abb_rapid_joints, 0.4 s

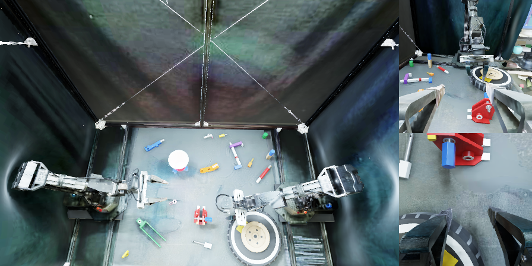R joints 8 -11 48 0 20 10, -59 -122 81, -9 52 -85, 99 1 -11, 47. L joints -3 -43 73 -8 -27 4, 2 155 238, 1 -100 -7, -100 -1 8, 57. Camera -213 27 1238, 44 -1 -90, 1 -100 2
T_ROB_R: MoveAbsJ [8.3,-10.9,48.3,0.5,19.5,10.4], vmax, fine, tool0;
T_ROB_R: g_MoveTo 47.3;
T_ROB_L: MoveAbsJ [-2.6,-42.7,72.9,-8.1,-26.6,3.6], vmax, fine, tool0;
T_ROB_L: g_MoveTo 56.9;

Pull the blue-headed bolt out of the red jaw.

T_ROB_R: MoveAbsJ [15.8,3.4,21.3,-11.9,42.7,27.7], vmax, fine, tool0;
T_ROB_R: g_MoveTo 36.5;
T_ROB_L: MoveAbsJ [-8.6,-15.8,64.9,-14.7,-25.8,10.5], vmax, fine, tool0;
T_ROB_L: g_MoveTo 44.1;
